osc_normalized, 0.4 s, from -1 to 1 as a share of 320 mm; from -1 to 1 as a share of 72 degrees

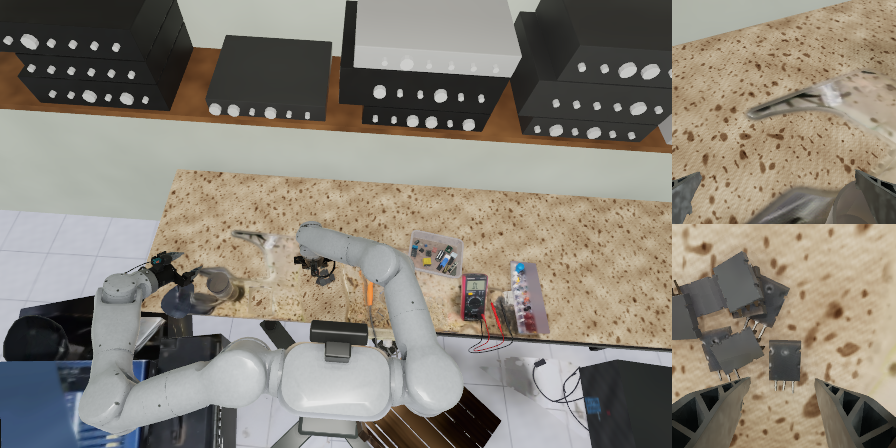R 420 94 28, 1 0 -100, -15 99 -1, 36. L 350 495 177, 69 -41 -60, -50 -87 1, 83. Camera -89 15 1324, 48 1 -88, 6 -100 2

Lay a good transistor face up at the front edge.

[-0.002, 0.001, -0.041, 0.001, 0.003, -0.004, 0.30, 0.000, 0.000, 0.000, 0.000, 0.000, 0.000, -1.00]
